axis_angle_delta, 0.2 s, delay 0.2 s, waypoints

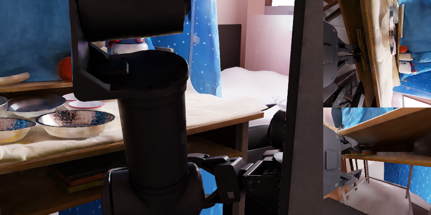R 174 -79 -11, 95 19 -27, -26 -6 -96, 62. L 229 38 23, 84 -44 -31, -46 -89 -1, 0. Camera -376 570 363, 66 -72 -23, -74 -68 0

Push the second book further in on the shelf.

right position: 0.8 0.0 0.0; rotation: 0.69 0.65 0.33 0.4; gripper: 6.2
left position: 1.5 -0.2 0.2; rotation: 0.63 -0.70 -0.33 0.2
